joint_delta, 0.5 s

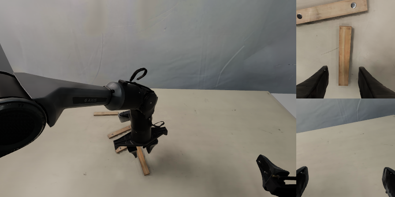R joints -4 0 1 1 22 9, 176 -307 178, 95 -7 -31, -12 -98 -17, 100. L joints -43 120 -86 -2 60 -62, 289 20 54, -2 -1 -100, 34 -94 0, 39. Camera -1 5 507, 78 -1 -63, 1 -100 2

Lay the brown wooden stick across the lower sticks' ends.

L494514515508470491501
